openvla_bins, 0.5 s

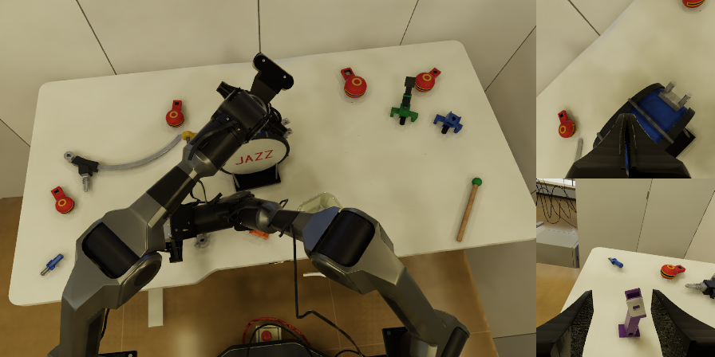R -259 109 794, -96 22 15, -17 -94 28, 54. L -23 -141 782, 6 -23 97, 81 58 8, 0. Camera 868, -1 -43 -90

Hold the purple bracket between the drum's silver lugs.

131 128 139 152 130 114 139 128 128 128 128 128 128 0
